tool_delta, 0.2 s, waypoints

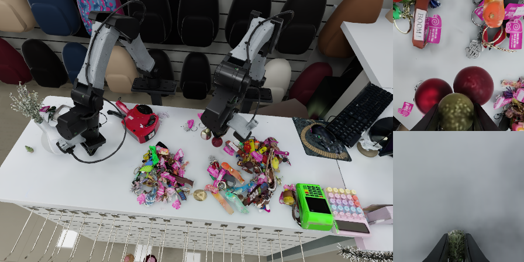R -368 724 402, -26 93 -25, -71 -1 70, 14. L 99 601 418, 0 100 2, -54 1 -84, 28. Camera 748, 3 82 57, 100 -4 0

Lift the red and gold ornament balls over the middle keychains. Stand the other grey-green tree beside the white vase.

R499498500501500499486 L501500499500501500489
